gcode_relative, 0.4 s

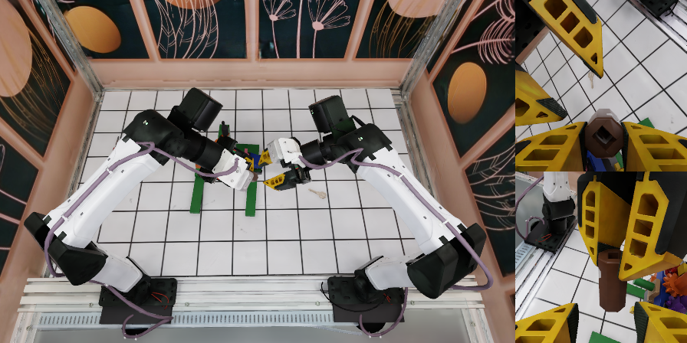R 199 -31 316, -13 88 -45, 94 25 22, 39. L 195 14 320, -2 -70 -72, -74 49 -45, 22. Camera -167 -5 967, 49 -1 -87, -1 -100 1

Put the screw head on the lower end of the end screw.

T1 G91 G1 X-1.4 Y10.4 Z-5.0 A0.0 B0.0 C0.0 S39.9
T2 G91 G1 X0.0 Y0.0 Z0.0 A0.0 B0.0 C0.0 S0.0
